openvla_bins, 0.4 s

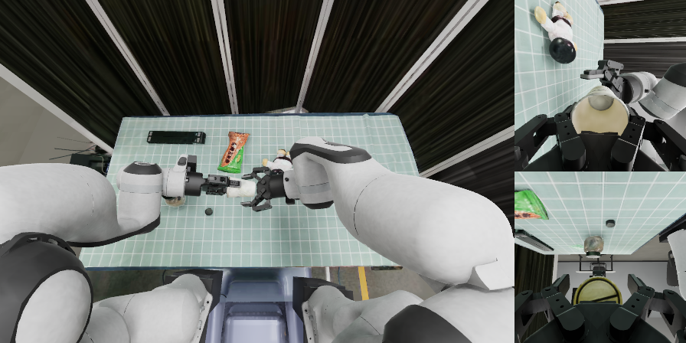R -46 66 722, -91 16 39, 0 93 -38, 85. L -71 53 692, 97 10 24, 26 -37 -89, 63. Camera 876, 0 -38 -93

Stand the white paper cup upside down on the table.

128 128 128 128 128 128 148 128 128 128 128 128 128 189
